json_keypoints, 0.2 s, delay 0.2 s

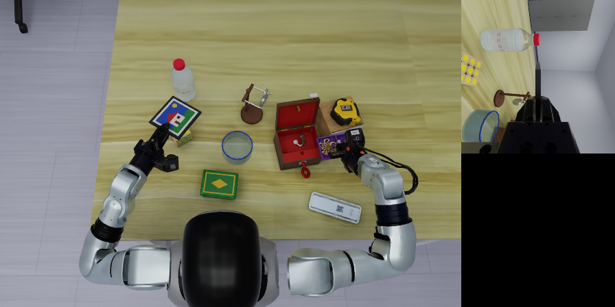R 321 -272 121, 68 16 -71, -22 98 1, 6. L 319 160 192, 91 -38 -17, 16 -7 98, 6. Camera -32 7 975, 35 0 -94, 4 -100 2
{"right": {"points": [239.3, -290.9, 207.0, 323.9, -284.7, 121.2, 318.3, -259.6, 121.3]}, "left": {"points": [209.4, 205.6, 213.0, 320.6, 159.3, 205.0, 316.5, 161.2, 179.4]}}

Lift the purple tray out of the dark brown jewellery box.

{"right": {"points": [227.8, -338.3, 180.4, 313.2, -329.8, 96.0, 309.0, -310.2, 96.1]}, "left": {"points": [209.5, 205.5, 213.0, 320.2, 159.4, 202.1, 317.0, 160.8, 182.4]}}
